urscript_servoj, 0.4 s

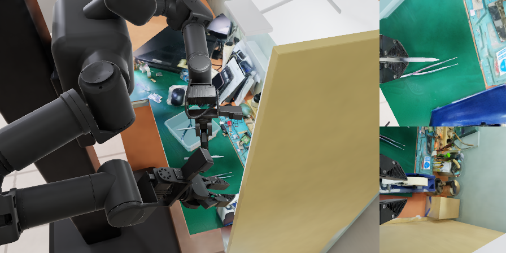R joints 81 -23 -44 -158 -48 26 0, 257 -342 209, 79 10 -60, 12 -99 0, 33. L joints -74 16 -105 -110 149 6 65, 260 -115 86, 0 -24 -97, -25 -94 23, 8. Camera 52 -737 988, 16 64 -75, 97 -25 -1
servoj([1.4074, -0.3979, -0.7639, -2.7561, -0.8375, 0.4539, -0.0074]) # right
rq_move(178) # right
servoj([-1.2846, 0.2831, -1.8402, -1.9149, 2.6028, 0.0968, 1.1360]) # left
rq_move(237) # left

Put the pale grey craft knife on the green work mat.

rq_move(179) # right
servoj([-1.1916, 0.1571, -1.8269, -1.7696, 2.6067, -0.0218, 1.1132]) # left
rq_move(255) # left
